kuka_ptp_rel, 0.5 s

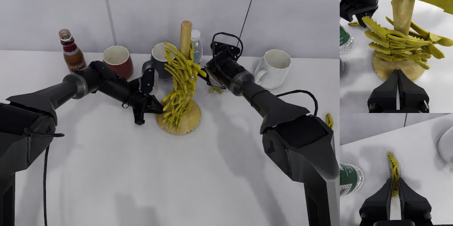R joints 22 135 -112 -28 48 55, 546 -150 21, 48 -16 -87, -31 -95 0, 12. L joints -17 131 -94 -54 54 105, 431 29 20, 3 -72 -70, -100 -1 -2, 0. Camera 1 4 695, 53 0 -85, 2 -100 2

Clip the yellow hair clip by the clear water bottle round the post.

R: PTP_REL {A1 -2.61, A2 -10.42, A3 14.59, A4 4.21, A5 -8.41, A6 -12.58}
R: GRIP(0.0)
